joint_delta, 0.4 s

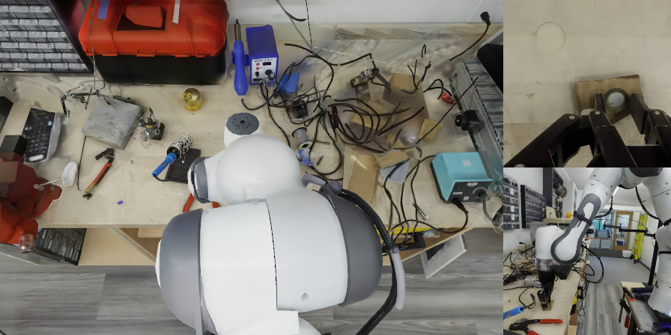R joints 1 27 4 -127 -3 154 7, 545 47 22, -1 1 -100, 1 100 1, 31. Camera 151 28 936, 45 0 -89, 0 -100 0

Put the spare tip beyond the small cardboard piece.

R497496500497501499497506
